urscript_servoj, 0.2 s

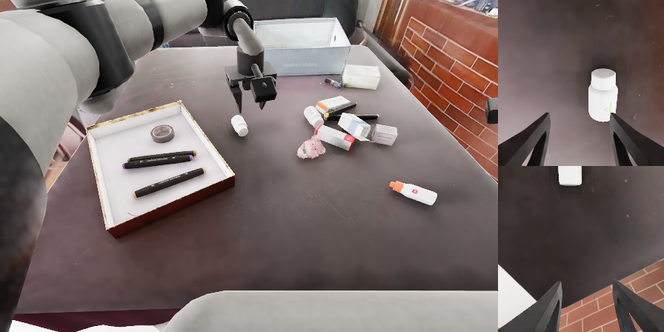R joints -80 106 -72 -129 17 42 -71, 324 -376 112, 3 4 -100, 87 -50 0, 43. L joints -77 15 -58 -50 -16 -50 -84, 584 56 74, 1 -1 -100, -28 96 -1, 51. Torso joints 400. Base. Camera 65 59 399, 70 0 -72, 0 -100 0
servoj([-1.3920, 1.8450, -1.2512, -2.2559, 0.2985, 0.7254, -1.2426]) # right
rq_move(132) # right
servoj([-1.3516, 0.2640, -1.0119, -0.8735, -0.2844, -0.8657, -1.4716]) # left
rq_move(111) # left
set_torso([0.400])
set_base([0.000, 0.000, 0.0000])

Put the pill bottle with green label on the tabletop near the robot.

rq_move(131) # right
servoj([-1.3459, 0.2937, -1.0732, -0.8559, -0.3002, -0.8718, -1.3888]) # left
rq_move(107) # left
set_base([0.000, 0.000, 0.0005])
